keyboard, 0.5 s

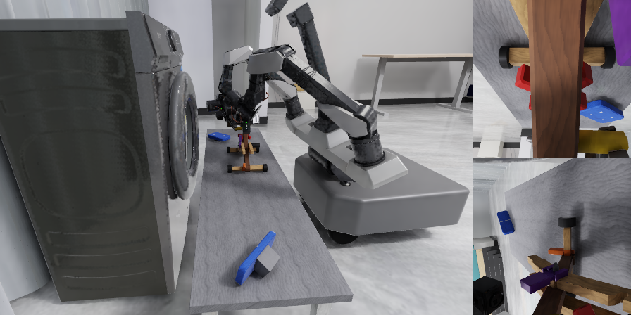R -5 323 1173, 27 49 -83, -2 86 50, 11. L 33 304 1158, -3 54 84, -100 1 -4, 19. Camera 770, 0 37 93, 100 1 0

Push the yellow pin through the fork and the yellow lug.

R> r1 z19 L> w1 x19
